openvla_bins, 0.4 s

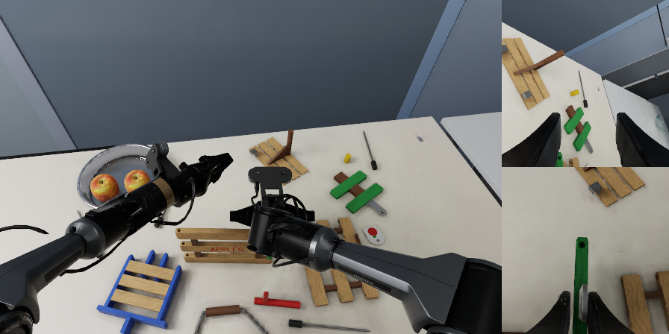R 42 95 710, 1 2 100, 100 0 -1, 10. L -64 -6 686, 63 -42 65, 50 -41 -76, 42. Camera 746, 0 -65 -76

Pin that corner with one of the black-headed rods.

127 128 120 128 128 128 69 128 128 128 128 128 128 108
